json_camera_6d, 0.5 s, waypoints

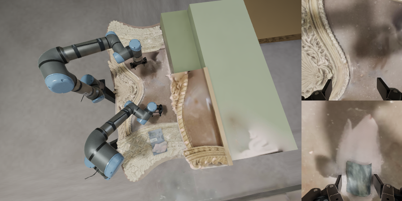R 9 102 1196, -1 18 98, -5 98 -18, 62. L -102 -301 1049, 0 18 98, 92 -38 7, 83. Camera 1191, 1 -19 -98
{"right": {"position": [0.009, 0.102, 1.196], "rotation": [0.999, 0.050, -0.003, -0.049, 0.982, -0.183], "gripper": 0.062}, "left": {"position": [-0.102, -0.301, 1.049], "rotation": [-0.384, -0.908, 0.168, 0.924, -0.376, 0.074], "gripper": 0.083}}

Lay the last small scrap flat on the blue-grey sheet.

{"right": {"position": [0.009, 0.102, 1.191], "rotation": [0.999, 0.050, -0.002, -0.049, 0.982, -0.180], "gripper": 0.006}, "left": {"position": [-0.102, -0.301, 1.048], "rotation": [-0.384, -0.908, 0.168, 0.923, -0.377, 0.073], "gripper": 0.084}}
